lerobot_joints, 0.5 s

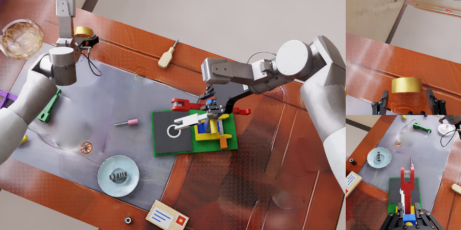R joints 99 19 -121 -58 64 -8 71, 464 -1 244, -28 59 -76, 90 43 0, 20. L joints -31 39 37 -67 -71 30 35, 603 434 50, 67 25 -70, 34 -94 -1, 70. Camera 149 -37 1093, 29 11 -95, 35 -94 0
{"right_j1.pos": 99.4, "right_j2.pos": 19.0, "right_j3.pos": -121.2, "right_j4.pos": -58.0, "right_j5.pos": 63.8, "right_j6.pos": -8.2, "right_j7.pos": 71.2, "right_grip.pos": 29, "left_j1.pos": -31.2, "left_j2.pos": 38.7, "left_j3.pos": 36.6, "left_j4.pos": -67.4, "left_j5.pos": -71.4, "left_j6.pos": 29.7, "left_j7.pos": 34.8, "left_grip.pos": 99}

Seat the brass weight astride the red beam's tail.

{"right_j1.pos": 99.4, "right_j2.pos": 19.0, "right_j3.pos": -121.2, "right_j4.pos": -58.0, "right_j5.pos": 63.8, "right_j6.pos": -8.2, "right_j7.pos": 71.2, "right_grip.pos": 28, "left_j1.pos": -35.0, "left_j2.pos": 35.7, "left_j3.pos": 38.9, "left_j4.pos": -58.7, "left_j5.pos": -68.7, "left_j6.pos": 27.9, "left_j7.pos": 30.2, "left_grip.pos": 100}
